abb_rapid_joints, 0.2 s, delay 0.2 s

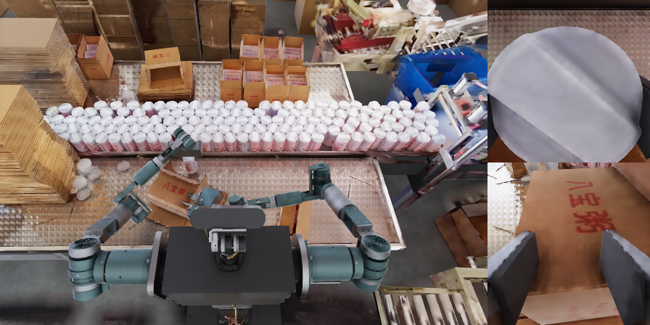R joints -31 98 -9 -86 1 40 68, 364 202 165, 45 79 -41, 87 -50 0, 40. L joints -131 -88 138 -76 -22 96 -45, 610 219 129, 20 0 -98, -1 -100 0, 62. Camera -179 -14 1314, 54 -3 -84, -2 -100 2
T_ROB_R: MoveAbsJ [-30.8,98.3,-8.5,-85.5,1.2,40.3,68.5], vmax, fine, tool0;
T_ROB_R: g_MoveTo 40.1;
T_ROB_L: MoveAbsJ [-131.4,-88.4,137.7,-75.8,-22.4,95.6,-45.2], vmax, fine, tool0;
T_ROB_L: g_MoveTo 62.0;

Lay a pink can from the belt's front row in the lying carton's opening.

T_ROB_R: MoveAbsJ [-30.2,98.6,-8.7,-85.4,3.1,41.2,68.0], vmax, fine, tool0;
T_ROB_R: g_MoveTo 40.0;
T_ROB_L: MoveAbsJ [-131.1,-86.7,138.1,-85.1,-25.0,101.4,-43.4], vmax, fine, tool0;
T_ROB_L: g_MoveTo 20.6;
